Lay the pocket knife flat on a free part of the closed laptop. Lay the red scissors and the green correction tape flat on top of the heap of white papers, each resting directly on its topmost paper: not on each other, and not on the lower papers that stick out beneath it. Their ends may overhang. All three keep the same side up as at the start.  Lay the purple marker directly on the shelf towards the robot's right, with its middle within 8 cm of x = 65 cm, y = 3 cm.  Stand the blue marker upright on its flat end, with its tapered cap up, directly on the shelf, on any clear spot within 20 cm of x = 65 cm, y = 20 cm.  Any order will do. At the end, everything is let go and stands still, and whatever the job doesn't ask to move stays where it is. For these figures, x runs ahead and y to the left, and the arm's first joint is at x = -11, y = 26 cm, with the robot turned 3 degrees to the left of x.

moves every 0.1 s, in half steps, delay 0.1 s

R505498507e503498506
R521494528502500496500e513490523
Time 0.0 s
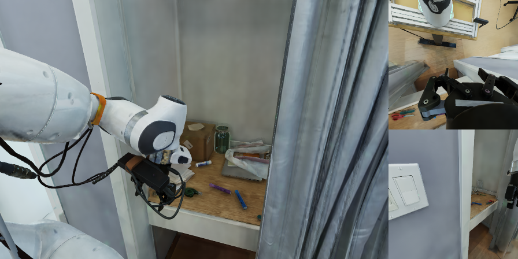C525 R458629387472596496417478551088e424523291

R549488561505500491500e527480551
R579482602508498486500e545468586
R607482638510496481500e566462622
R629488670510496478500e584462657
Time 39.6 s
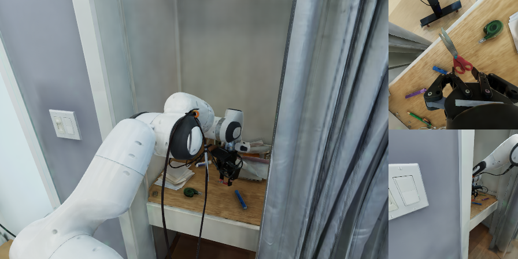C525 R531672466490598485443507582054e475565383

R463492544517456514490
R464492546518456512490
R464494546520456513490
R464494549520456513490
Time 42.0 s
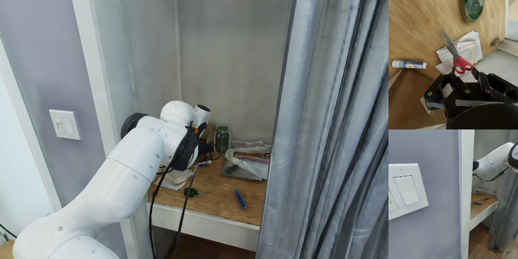C525 R475669507463592513423477441054e472573388

R484510571533462497490
R484510571533464497490
R488510569533466497490
R493510564534466496490
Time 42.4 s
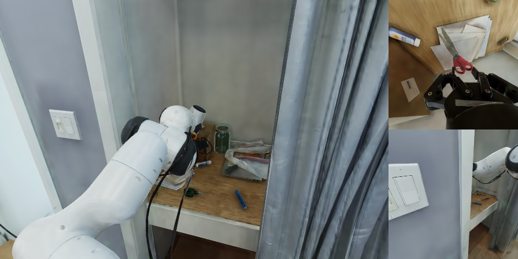C525 R466669514458589517439486422054e471577390

R512512550525478495490
R520516543520486497490
R524520540515492497490
R528518536513498498490
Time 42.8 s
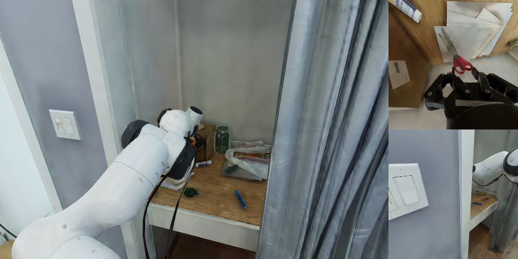C525 R460670519455587520452496412054e470581391

R530524532508502498490
R533528527506506497490
R536530526506506497490
R537530524504508497490
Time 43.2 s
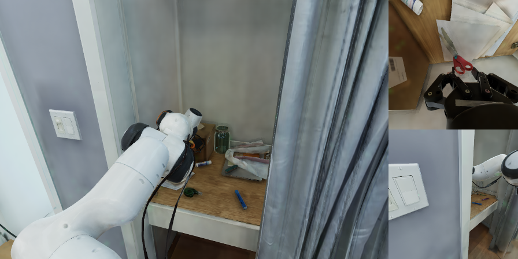C525 R459672520454587521455498411054e469584392

R537528524504508497490
R538528523504508497490
R538526523504508497490
R539520521505508496490
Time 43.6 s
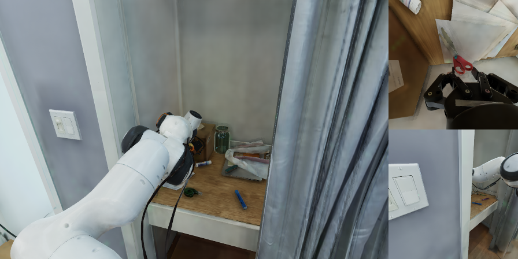C525 R459675521454586521455498411054e469587393

R540516519505508496490
R540512519505508496490
R541510517504506497490
R539510516502506496490
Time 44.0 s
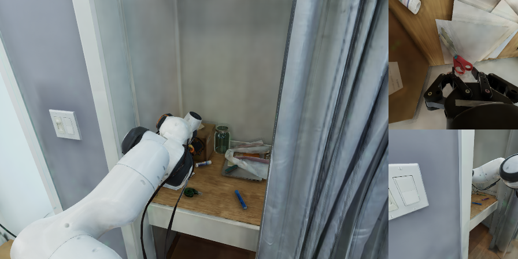C525 R459676521454586522455498411054e469588393

R539510516502508496490
R534508514502506496490
R526502512501506498490
R519496510
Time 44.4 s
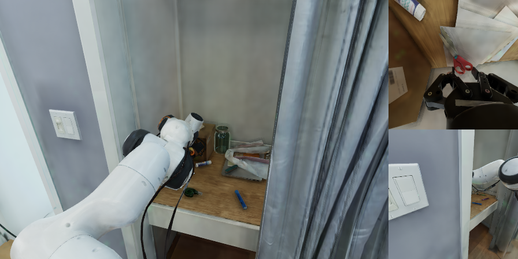C525 R462678522455587523454499411054e469590393

R510492507
R504492502
R496496498
R497498496
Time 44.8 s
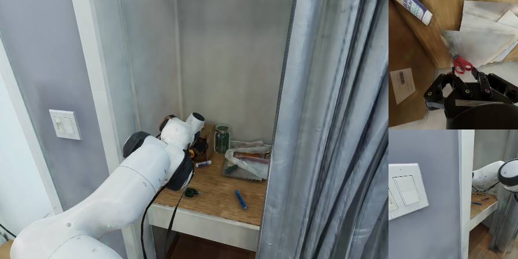C525 R464677524456586525452501412054e468592394

R498500495
R501502494
R503502495
R502500496
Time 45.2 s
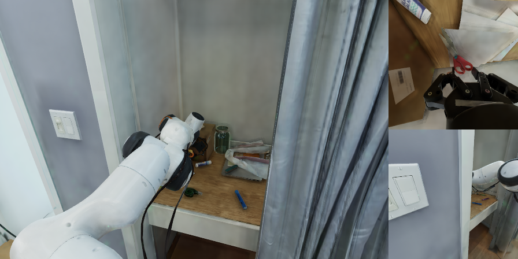C525 R463677524456587524452500412054e468592394

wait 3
R499506497
R499512497
R499518497
R498522499
R497524501
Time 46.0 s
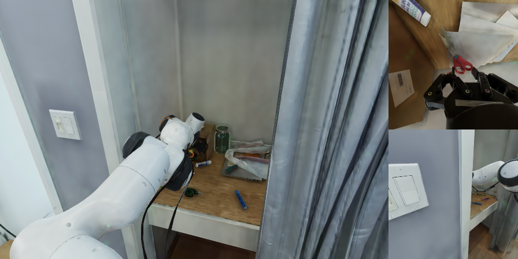C525 R464678523456587523452500412054e468592394

R499524502
R500518504
R501510507
R501506510
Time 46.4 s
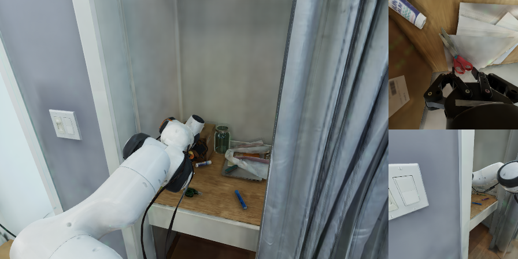C525 R463681522456587522452498412054e468594394

R501504510
R501502510
R501504510
R502504508
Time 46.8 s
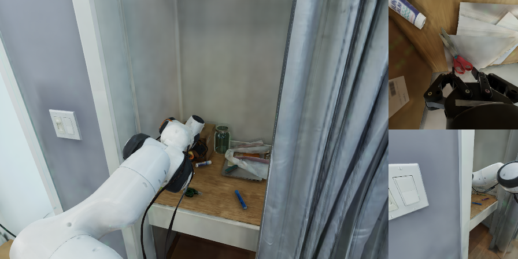C525 R463681522456587522452498412054e468594394

R501502507
R502502505
hold
hold
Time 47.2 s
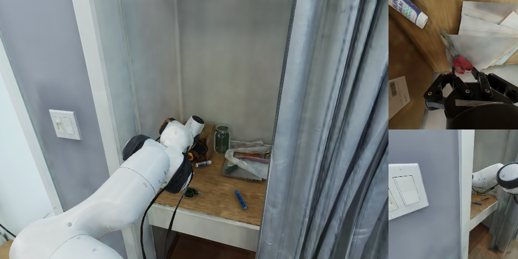C525 R463682523456587523452500412054e468595394

hold
hold
hold
R498498499500500500518
R498498499500500500518
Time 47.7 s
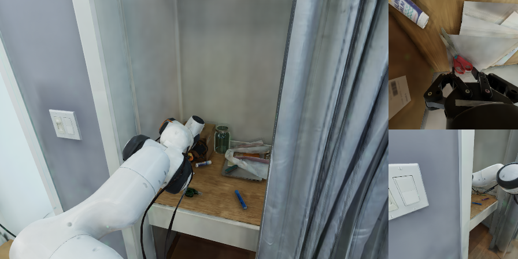C525 R464682524456587524452500412054e468595394

R498498499500500500518
R499498497500500500511
R499474497
R497450496
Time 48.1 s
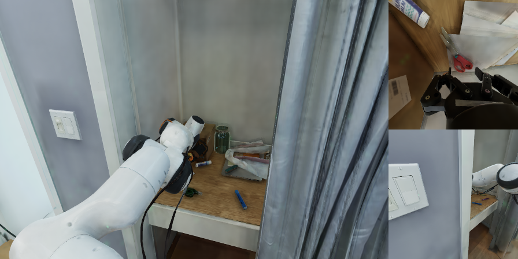C525 R464682524457587524452500412072e468595394

R511428467498498499500
R521412436496498495500
R533432406493498496500
R536458383489498494500
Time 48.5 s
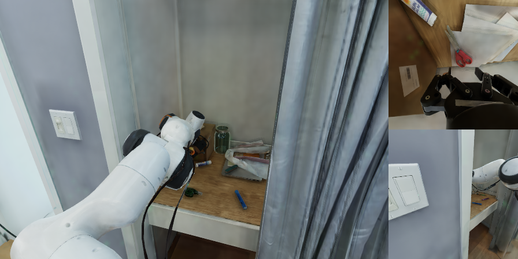C525 R466674524458587526452503412072e470588392

R535484369489498494500
R519496390491498495500
R514502389491496495500
R514502389491496495500
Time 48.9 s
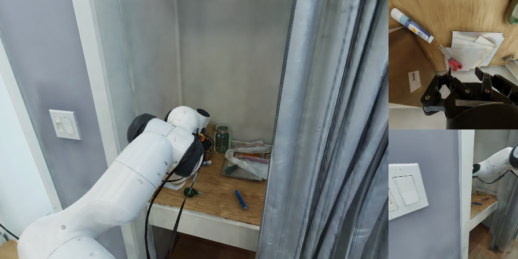C525 R474671512461589524452502412072e477574386

R520502383492496493500
R514498403494498494500
R518500400494498494500
R519502397494498494500
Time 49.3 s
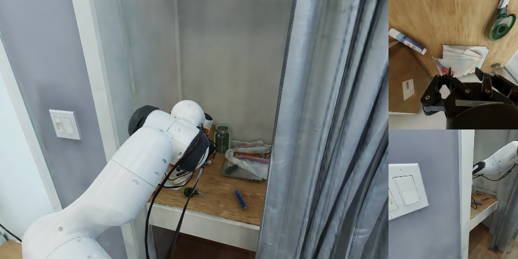C525 R478673501463591521453501412072e480566380

R524506388494498494500
R517502405496498495500
R516502407496498495507
R514500412496498495507
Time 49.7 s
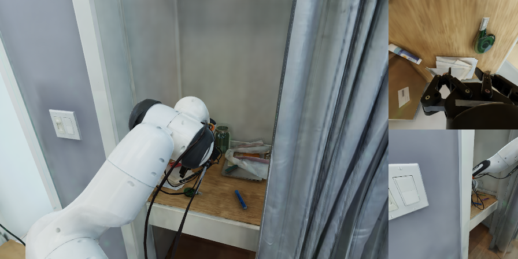C525 R483676490466592519453501412073e482560375

R511502417496498495500
R508500422496498495500
R506498430496498495500
R502494446
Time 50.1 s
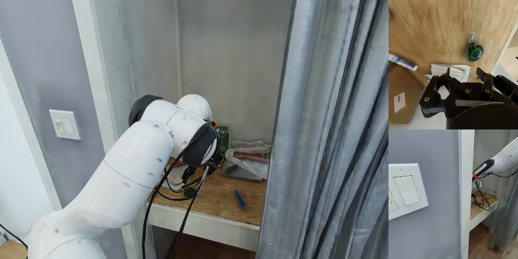C525 R486678481467593518454501411080e483556371

R501494453
R501494455
R501496455497498496500
R503496456
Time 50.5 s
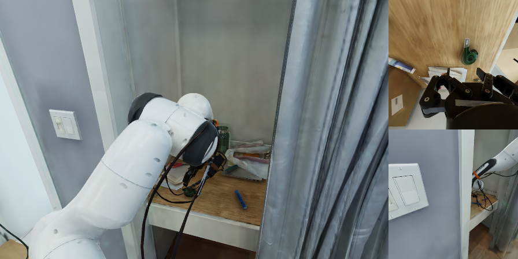C525 R487678478468593517454501411080e484555369

R502496458
R502496458
R501494460497498496500
R498492465
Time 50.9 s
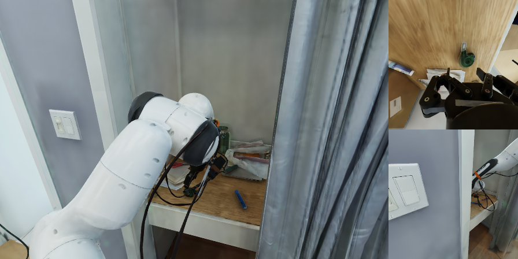C525 R489679475468593517454501411080e484554368

R497490471
R495490475
R495490475
R494492477
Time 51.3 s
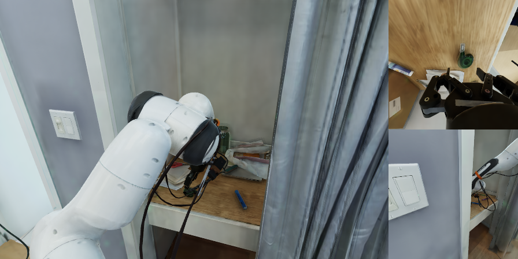C525 R489679474469593517455501411080e484553368

R496492478
R497492480
R500494484
R500496491
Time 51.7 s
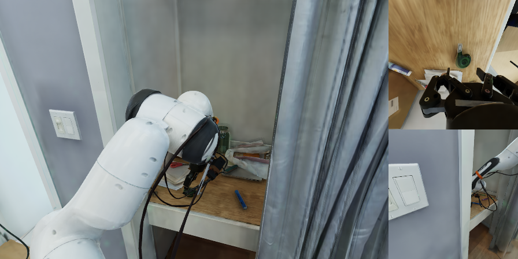C525 R488678472469594516455500411080e483551367

hold
hold
R498502504
R500502504
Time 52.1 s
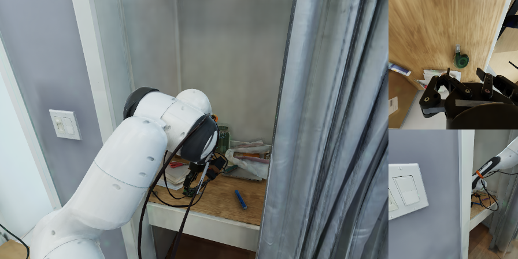C525 R488678470470594516455500411080e483550366

R500502504
R500502504
R500502504
R500502504
R500502504
R500502504
R497518505500502500500
R495532504499504502500
R494546506
R493550505
R493546508
R495538509
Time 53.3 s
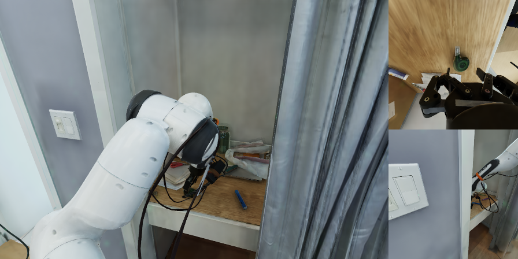C525 R488683470470594516454500411080e484552367

R499528511
R501522512
R502522513
R502524513
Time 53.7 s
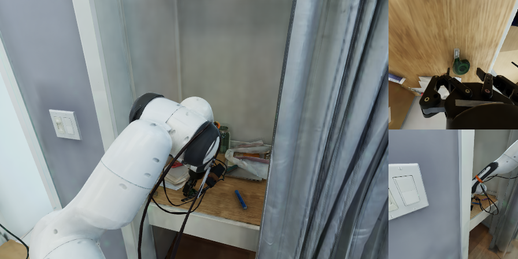C525 R487687470469594516454500411080e484555369

R501526512
R501524512
R501518512
R503512511
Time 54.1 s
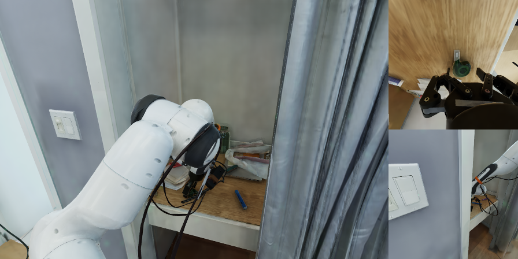C525 R487689470469594516453499412080e485556369

R503508511
R503506511
R502506508
R502506505
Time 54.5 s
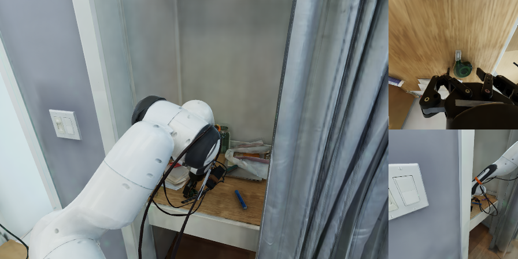C525 R487690471469594516454500411080e485557370

R501504503
hold
hold
hold
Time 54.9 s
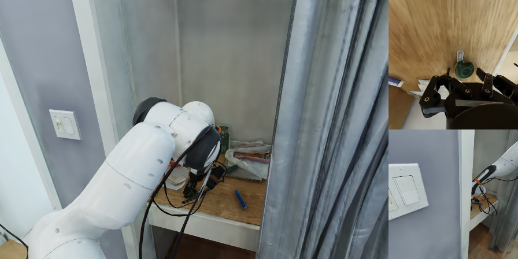C525 R488690471469594516454500411080e485558371

hold
R497498496
R497498496
R497498496
R497498496
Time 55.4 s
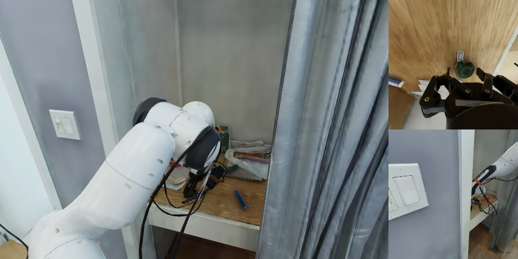C525 R488690472470594516454500411080e485558371

R499498497
R499498497500500500460
R499500497500500500460
R499498497500500500460
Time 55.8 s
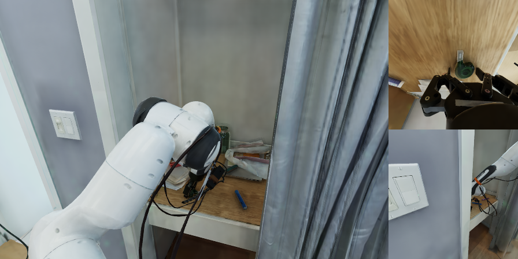C525 R488691472470594516454500411071e485558371

R499498497500500500460
R499498497500500500460
R499496497500500500460
R499474497500500500460
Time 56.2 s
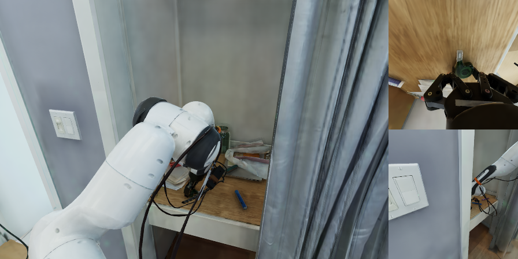C525 R488690472469594516454500411055e485558370

R499450497500500500460
R497410501
R493378505
R479388527500490500490
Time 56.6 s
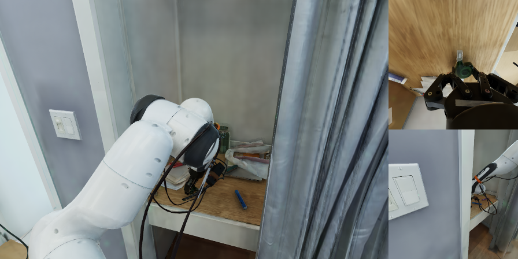C525 R488685472470594516454500411055e484555370

R464414546500480500490
R462448550499480502490
R459480567501476503490
R460496578501472503490
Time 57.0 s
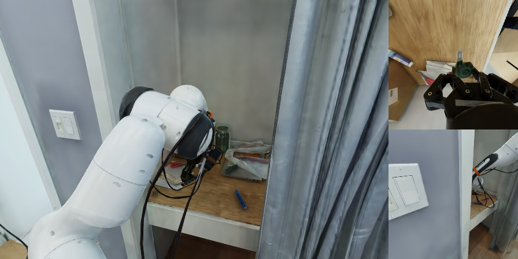C525 R483671477470595512461499408055e480551369

R459506592503468504490
R473512579504474505490
R473516583504474505490
R473514588504472505490
